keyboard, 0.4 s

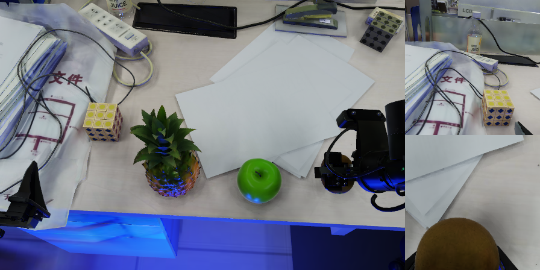R 241 553 224, -20 92 35, 98 19 6, 55. L -294 449 193, 10 7 99, 99 -4 -10, 88. Camera 603, 0 88 48, 100 0 0

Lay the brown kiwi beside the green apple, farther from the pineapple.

R> d5 f11 s6 x3
